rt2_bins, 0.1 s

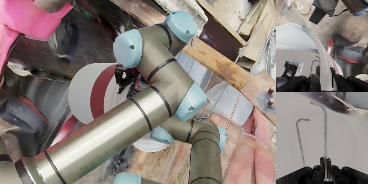R 528 257 155, -8 72 -69, 2 70 72, 6. L 466 193 380, -37 30 -88, -26 87 41, 21. Camera 189 -23 1242, 32 19 -93, 52 -85 0

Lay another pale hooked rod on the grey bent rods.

0 128 121 133 126 134 118 255 128 128 128 128 128 128 254
